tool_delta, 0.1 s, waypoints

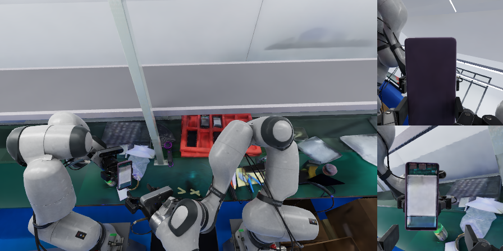R -231 779 270, -64 30 70, 75 44 49, 89. L -303 788 317, 69 -36 -62, -71 -47 -52, 65. Camera 1104, -1 78 62, 100 1 0

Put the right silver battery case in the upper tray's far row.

R516482514504507503499 L505497494499502500460
